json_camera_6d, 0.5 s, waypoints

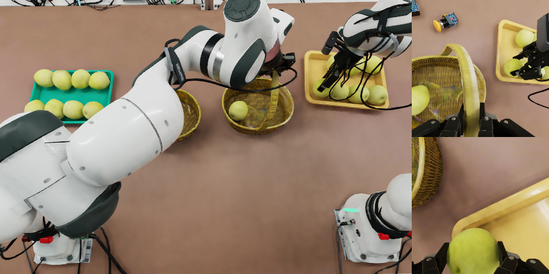R 457 -205 992, -27 53 81, 49 -65 59, 69. L 216 -198 782, 42 13 90, 90 -12 -41, 21. Camera 938, -1 -35 -94
{"right": {"position": [0.457, -0.205, 0.992], "rotation": [-0.832, -0.548, 0.085, 0.486, -0.647, 0.587], "gripper": 0.069}, "left": {"position": [0.216, -0.198, 0.782], "rotation": [-0.053, -0.985, 0.167, 0.904, -0.118, -0.411], "gripper": 0.021}}

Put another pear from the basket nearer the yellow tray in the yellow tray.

{"right": {"position": [0.460, -0.198, 1.013], "rotation": [-0.848, -0.525, 0.071, 0.471, -0.685, 0.555], "gripper": 0.030}, "left": {"position": [0.216, -0.199, 0.782], "rotation": [-0.053, -0.985, 0.166, 0.904, -0.118, -0.412], "gripper": 0.000}}
